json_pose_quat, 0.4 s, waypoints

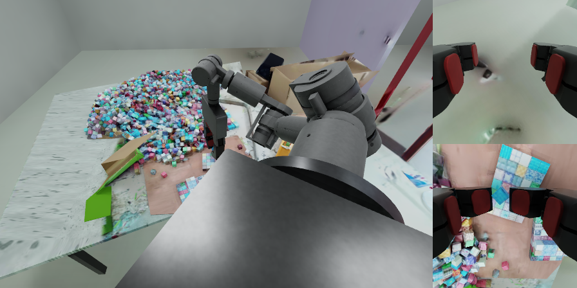R 478 -616 64, 0 1 -100, -80 60 0, 3. L 709 426 -12, 75 2 -67, 0 -100 -3, 106. Base. Head -59 46. Camera 106 -48 816, 37 -59 -71, -85 -53 -1
{"right": {"position": [0.478, -0.616, 0.064], "rotation": [0.003, -0.445, 0.896, 0.002], "gripper": 0.003}, "left": {"position": [0.709, 0.426, -0.012], "rotation": [0.015, -0.913, 0.005, -0.408], "gripper": 0.106}, "base": [0.000, 0.000, 0.000], "head": [-1.024, 0.798]}

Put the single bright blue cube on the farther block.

{"right": {"position": [0.471, -0.618, 0.046], "rotation": [-0.001, -0.443, 0.897, 0.002], "gripper": 0.000}, "left": {"rotation": [0.015, -0.913, 0.006, -0.408]}, "head": [-1.022, 0.799]}
